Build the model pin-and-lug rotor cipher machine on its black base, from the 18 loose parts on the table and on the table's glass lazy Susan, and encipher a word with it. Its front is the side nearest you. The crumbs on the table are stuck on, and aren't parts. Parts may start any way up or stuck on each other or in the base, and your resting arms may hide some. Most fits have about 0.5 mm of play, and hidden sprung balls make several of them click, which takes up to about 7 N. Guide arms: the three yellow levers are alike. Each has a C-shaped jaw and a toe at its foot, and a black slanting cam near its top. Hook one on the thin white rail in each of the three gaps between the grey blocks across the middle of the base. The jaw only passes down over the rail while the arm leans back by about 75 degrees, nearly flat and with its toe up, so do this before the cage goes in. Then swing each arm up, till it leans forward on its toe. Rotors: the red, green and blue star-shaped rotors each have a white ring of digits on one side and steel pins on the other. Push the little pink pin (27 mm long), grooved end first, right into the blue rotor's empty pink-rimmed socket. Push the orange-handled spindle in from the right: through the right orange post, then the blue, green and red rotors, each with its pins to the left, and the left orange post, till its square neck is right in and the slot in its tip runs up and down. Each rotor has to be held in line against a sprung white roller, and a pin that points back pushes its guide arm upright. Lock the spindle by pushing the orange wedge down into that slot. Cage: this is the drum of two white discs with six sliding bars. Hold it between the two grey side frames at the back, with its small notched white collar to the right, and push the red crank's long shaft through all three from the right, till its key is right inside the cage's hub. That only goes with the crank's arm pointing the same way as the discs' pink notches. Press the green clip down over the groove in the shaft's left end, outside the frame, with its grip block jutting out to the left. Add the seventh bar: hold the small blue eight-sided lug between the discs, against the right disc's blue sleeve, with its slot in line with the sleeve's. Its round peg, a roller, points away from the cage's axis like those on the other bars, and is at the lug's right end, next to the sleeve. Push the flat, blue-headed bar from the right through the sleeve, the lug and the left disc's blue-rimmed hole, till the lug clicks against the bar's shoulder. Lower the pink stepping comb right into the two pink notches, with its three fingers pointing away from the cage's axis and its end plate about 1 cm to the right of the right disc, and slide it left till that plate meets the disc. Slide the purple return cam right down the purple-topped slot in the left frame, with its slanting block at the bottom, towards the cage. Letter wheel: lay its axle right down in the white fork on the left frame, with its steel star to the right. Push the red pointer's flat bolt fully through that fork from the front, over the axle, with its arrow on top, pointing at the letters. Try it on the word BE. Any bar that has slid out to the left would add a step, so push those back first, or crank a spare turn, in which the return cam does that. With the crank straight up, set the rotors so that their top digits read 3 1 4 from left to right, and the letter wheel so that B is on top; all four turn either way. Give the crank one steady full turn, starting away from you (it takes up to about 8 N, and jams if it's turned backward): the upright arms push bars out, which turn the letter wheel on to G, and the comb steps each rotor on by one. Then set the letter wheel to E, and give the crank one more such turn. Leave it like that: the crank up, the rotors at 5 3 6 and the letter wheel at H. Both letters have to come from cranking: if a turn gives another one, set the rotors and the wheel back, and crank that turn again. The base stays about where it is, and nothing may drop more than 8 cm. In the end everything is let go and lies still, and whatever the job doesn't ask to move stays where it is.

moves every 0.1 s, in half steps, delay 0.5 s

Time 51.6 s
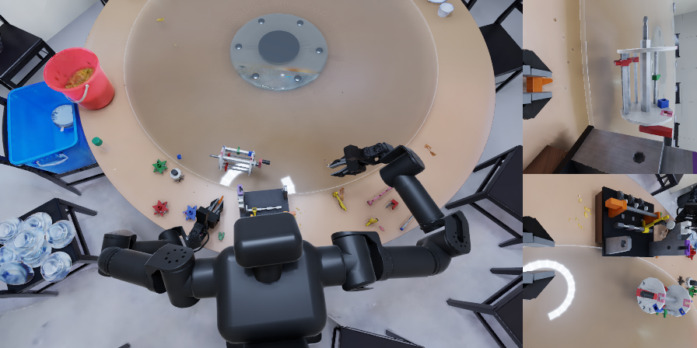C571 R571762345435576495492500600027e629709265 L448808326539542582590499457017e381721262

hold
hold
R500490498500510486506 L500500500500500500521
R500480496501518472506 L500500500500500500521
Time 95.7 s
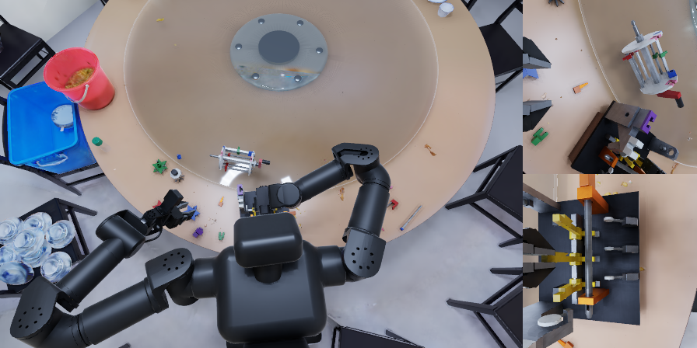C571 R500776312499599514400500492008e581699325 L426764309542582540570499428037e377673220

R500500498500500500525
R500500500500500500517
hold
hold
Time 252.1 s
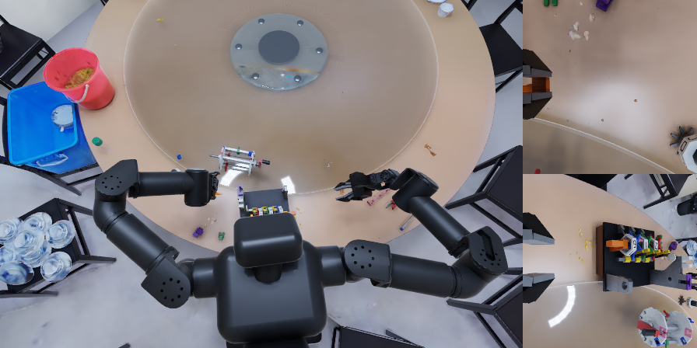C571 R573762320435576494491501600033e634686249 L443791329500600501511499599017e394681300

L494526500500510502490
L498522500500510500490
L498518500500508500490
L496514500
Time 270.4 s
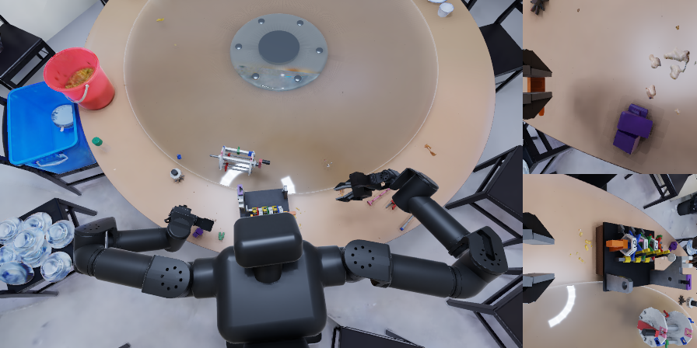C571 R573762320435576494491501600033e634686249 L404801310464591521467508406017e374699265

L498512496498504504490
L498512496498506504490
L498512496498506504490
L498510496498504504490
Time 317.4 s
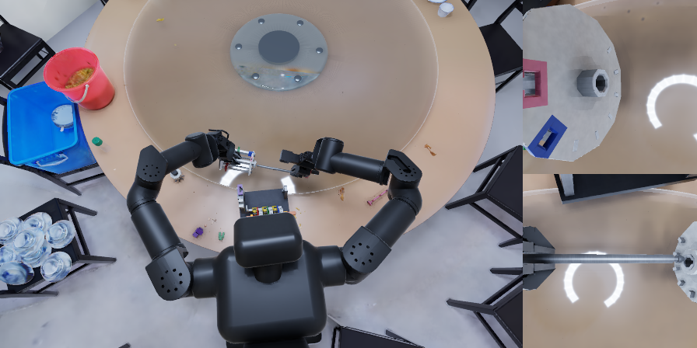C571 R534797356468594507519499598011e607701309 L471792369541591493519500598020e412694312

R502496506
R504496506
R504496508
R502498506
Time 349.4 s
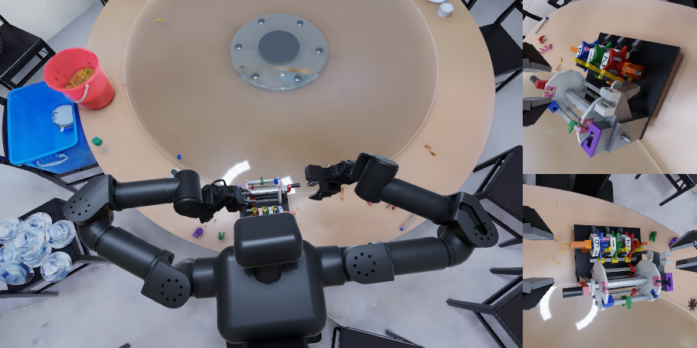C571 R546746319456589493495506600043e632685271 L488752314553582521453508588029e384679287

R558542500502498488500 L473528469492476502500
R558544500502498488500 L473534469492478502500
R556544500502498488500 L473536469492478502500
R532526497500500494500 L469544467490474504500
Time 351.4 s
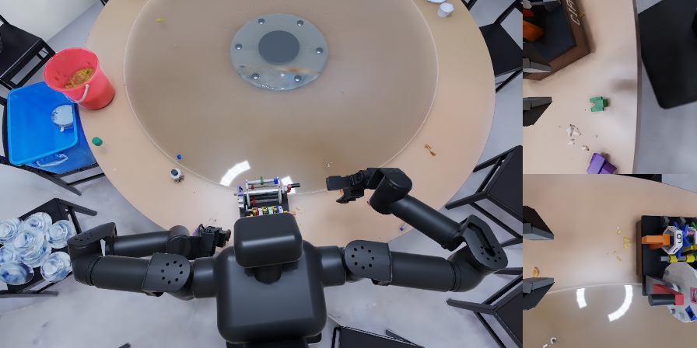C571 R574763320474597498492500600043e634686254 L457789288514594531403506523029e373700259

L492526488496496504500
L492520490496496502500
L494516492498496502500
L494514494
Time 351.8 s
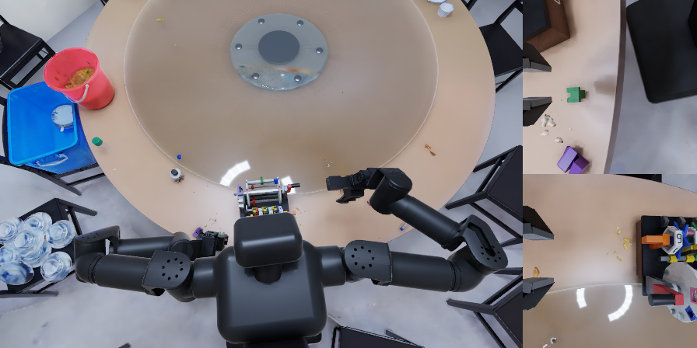C571 R574763320474597498492500600043e634686254 L453797284507596528401503515029e374703259

L498512494498498500500
L498510494
L498508496498498502500
L498510496
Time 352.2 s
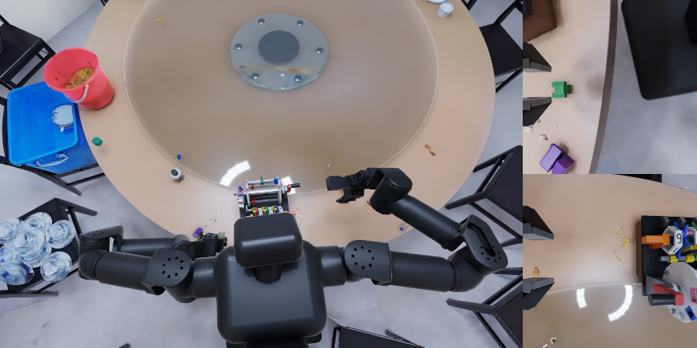C571 R574763320474597498492500600043e634686254 L451802283504596526401501512029e375705260

L498508496
L498504498
hold
hold
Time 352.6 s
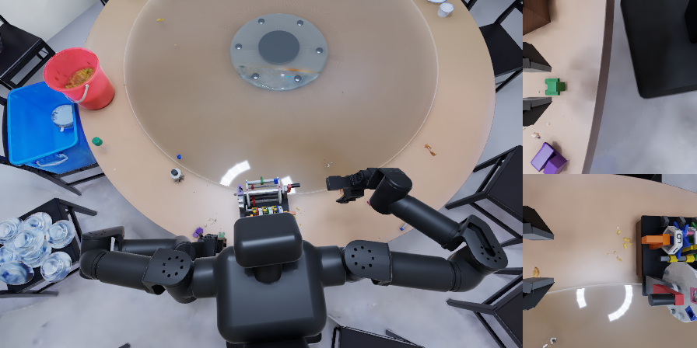C571 R574763320474597498492500600043e634686254 L450804282503597525401500510029e375706261

hold
L500514502498498500511
L500526506498498500511
L502524508500498500507
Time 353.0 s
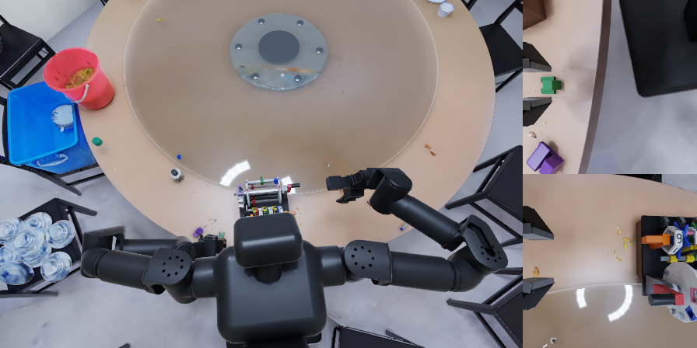C571 R574763320474597498492500600043e634686254 L450805281502597525401499510029e375707262

L502520508
L502516506
L502508504
L502506504
L502508506
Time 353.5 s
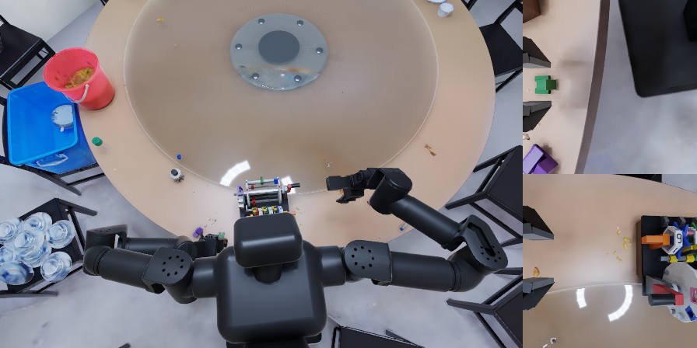C571 R574763320474597498492500600043e634686254 L450808282501597524400499509038e376708263

L502510506
L502512506
L502510504
L502504504
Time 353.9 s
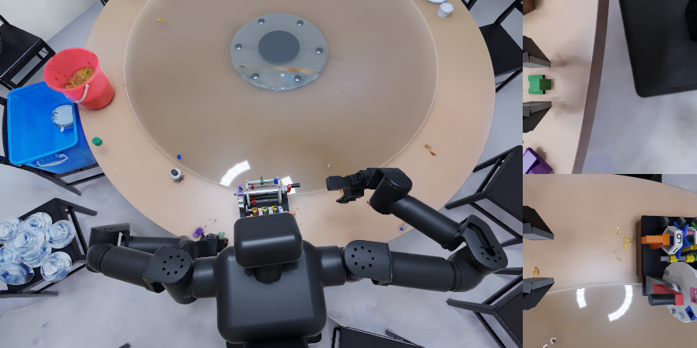C571 R574763320474597498492500600043e634686254 L450811282501597524400499508039e377710265

hold
hold
hold
hold
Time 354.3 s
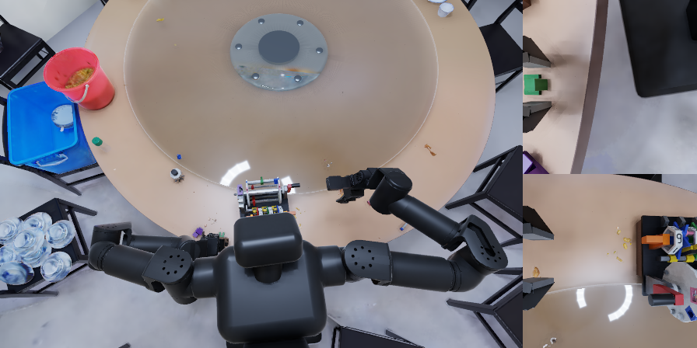C571 R574763320474597498492500600043e634686254 L450813283501597524400499508039e378711266

hold
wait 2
L500500500498500500461
L500500500498500500461
L500500502500502500474
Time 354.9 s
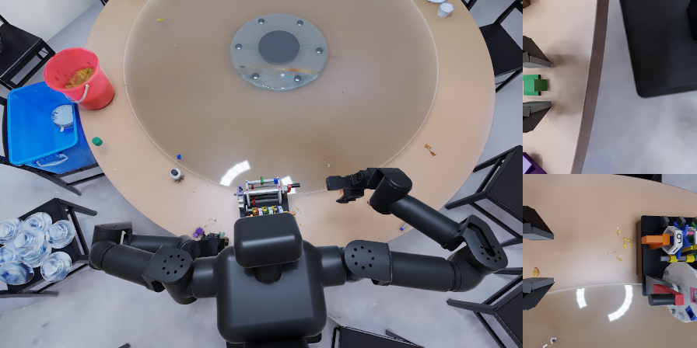C571 R574763320474597498492500600043e634686254 L450814283501597524400499508039e378711267

L498500500500500500487
L498500500500500500487
L498500500500500500487
hold
hold
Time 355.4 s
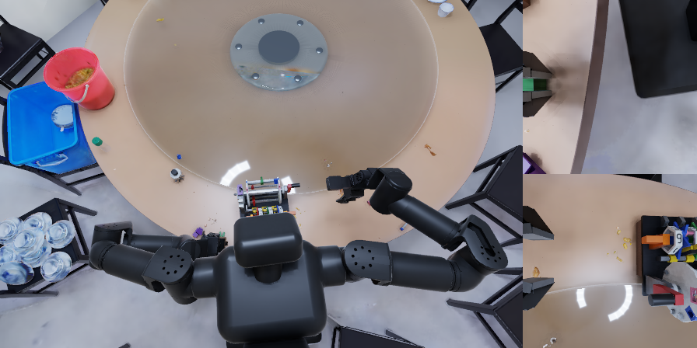C571 R574763320474597498492500600043e634686254 L450814283501597523400499508014e378711267

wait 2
L500480498
L500460498
L506444510492492492490
L511438522486482484490
L513442540487478480490
L511450538485478478490
L509456540483478480490
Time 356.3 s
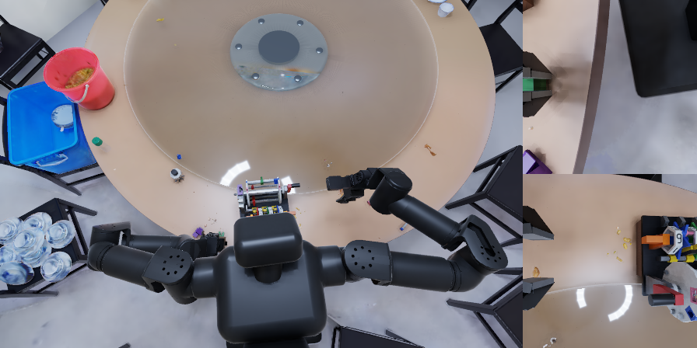C571 R574763320474597498492500600043e634686254 L450811283501597524400499509013e377709265

L507462540483476480490
L507466540483476480490
L507468538483476480490
L507468540483478480490
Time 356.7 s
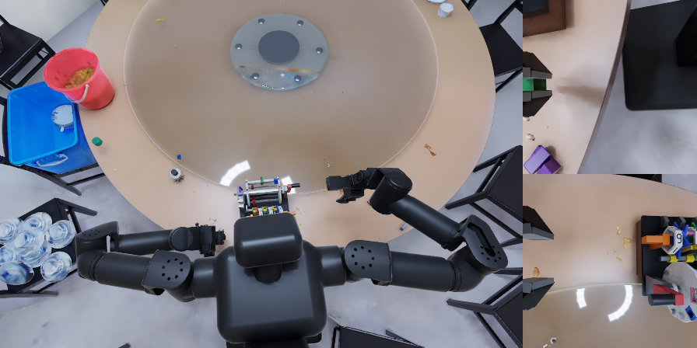C571 R574763320474597498492500600043e634686254 L452800285511599511401511495013e374703261

L507470538481478481490
L507472538483476480490
L507472536481476481490
L507472534481478481490
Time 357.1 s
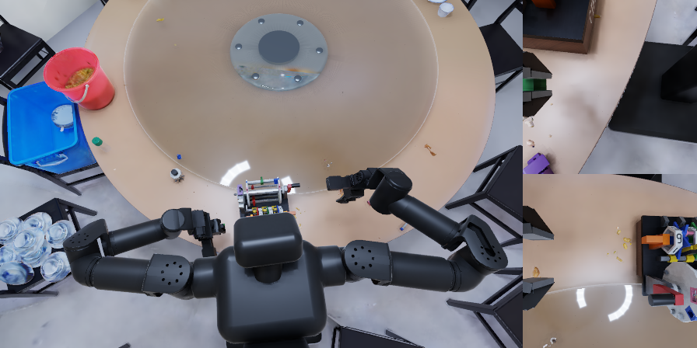C571 R574763320474597498492500600043e634686254 L454793291525597499406524475013e373698259

L507474536481478481490
L509476532481476481490
L509476532481476483490
L509476532479478481490
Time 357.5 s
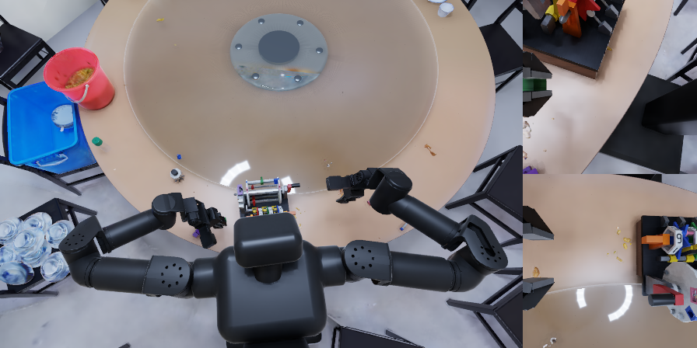C571 R574763320474597498492500600043e634686254 L457786297541591490417533455013e373697259

L509478532481478481490
L509480530481478481490
L511480528479478479490
L509482530479478481490
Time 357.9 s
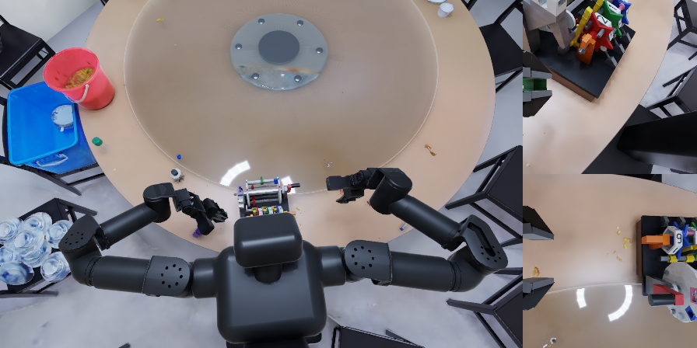C571 R574763320474597498492500600043e634686254 L459781303556582486431536437013e373696261

L509482528479478481490
L511482528479478481490
L511484528479476481490
L513486526479478481490
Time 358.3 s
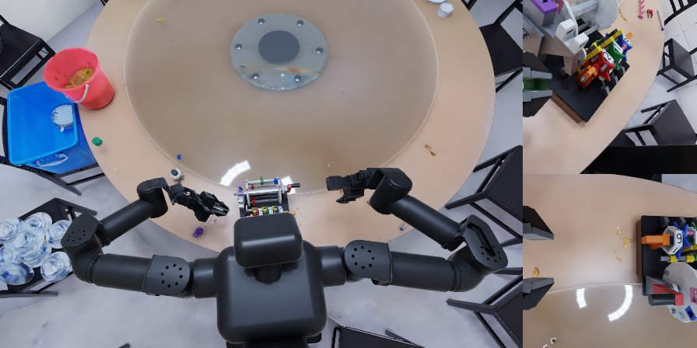C571 R574763320474597498492500600043e634686254 L461776309570569485449534421014e374697263

L511488524479478479490
L511490524479478479490
L511494524477478481490
L508498512486488488490
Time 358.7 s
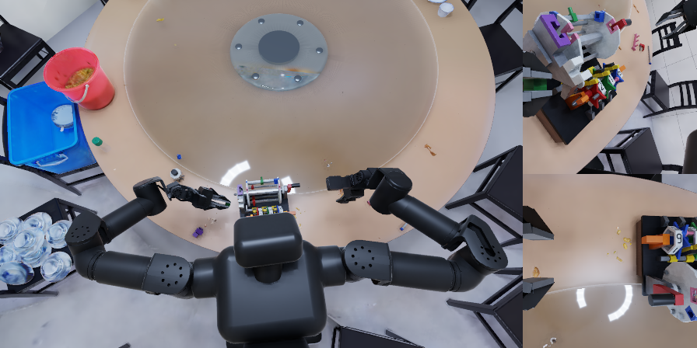C571 R574763320474597498492500600043e634686254 L463771316582556489469527409014e374698265

L508500510488490490490
L508498516486486486490
L508500514488486488490e504518500
L506508508490490492490
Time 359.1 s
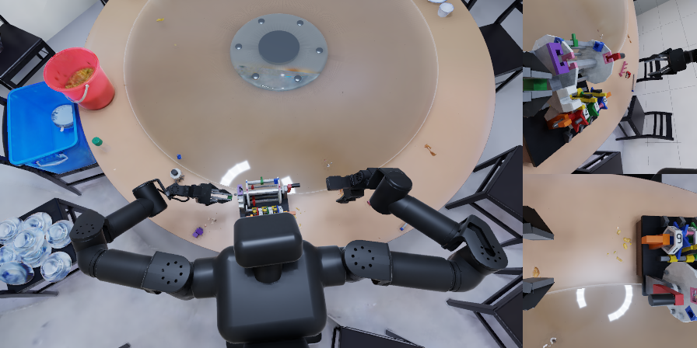C571 R574763320474597498492500600043e634686254 L465768322591540496489516402014e375700266

L506508508494494492490
L506508506494494494490
L506508508494494494490
L506510506494494494490
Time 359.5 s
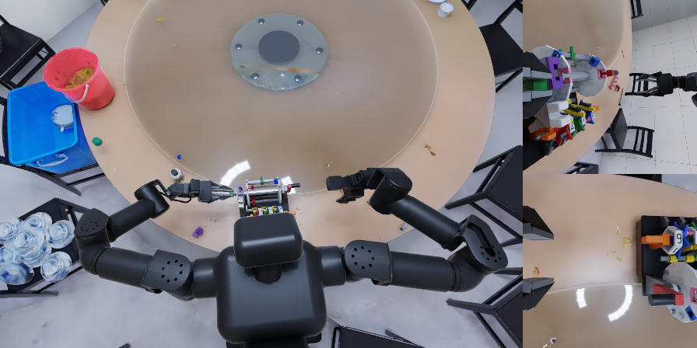C571 R574763320474597498492500600043e634686254 L467767325595532502500507400014e376702268

L506510504496496496490
L504506500
hold
hold
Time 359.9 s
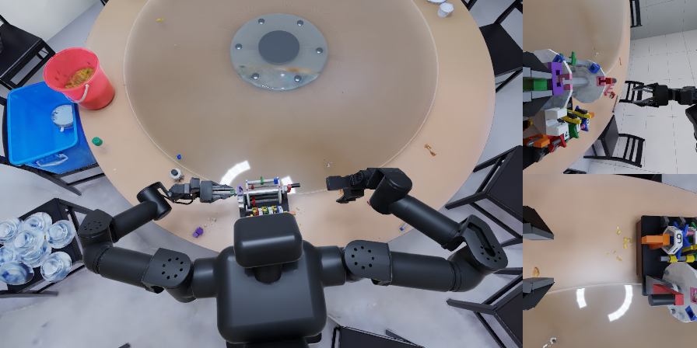C571 R574763320474597498492500600043e634686254 L468768327596527506506502400014e376704268

hold
hold
hold
L500508500
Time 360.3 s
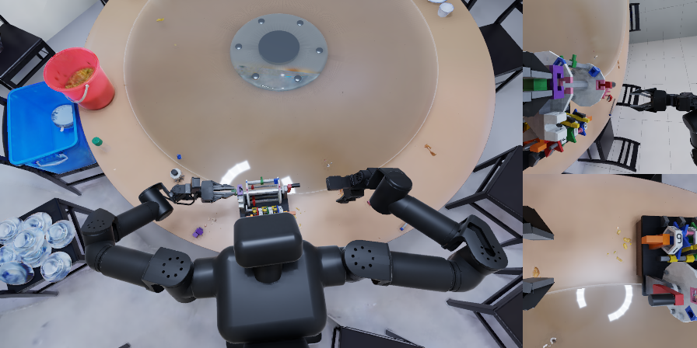C571 R574763320474597498492500600043e634686254 L469769328596525508508500400014e377706269

L500514500
L500514498
L500512498
L500512500
L500512500
L500510498
L500510498
L500510498
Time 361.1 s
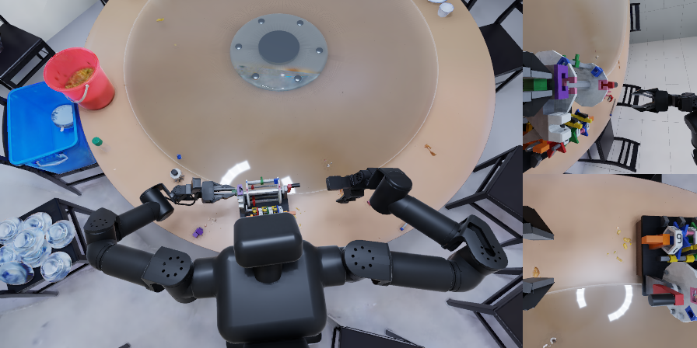C571 R574763320474597498492500600043e634686254 L469771328596525508508500400014e378707270

L500508498
L500504498
hold
hold
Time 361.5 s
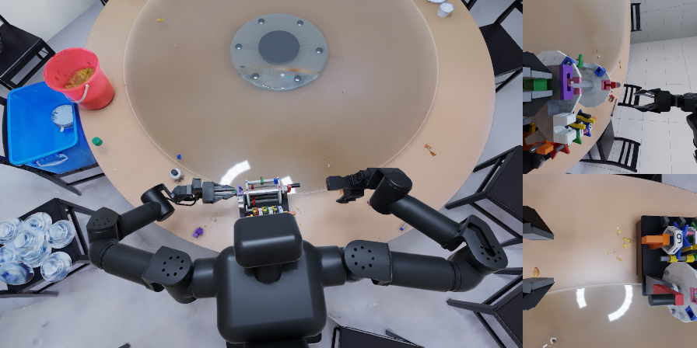C571 R574763320474597498492500600043e634686254 L469773328596525508508500400014e378708271

hold
L500506500
L500512500
L500510500
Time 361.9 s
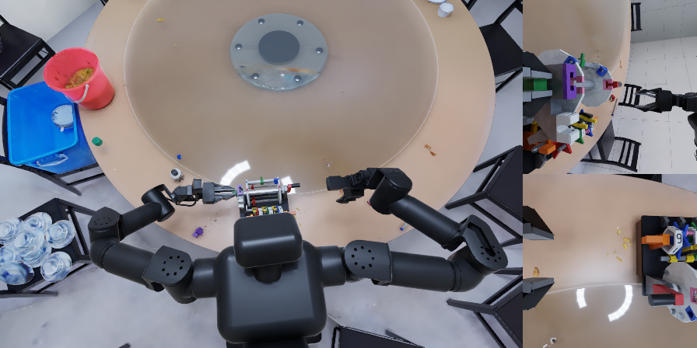C571 R574763320474597498492500600043e634686254 L469774328596525508508500400014e379709271

L498510500
L498514500
L498514500
L500512500
L500510500
L498510500
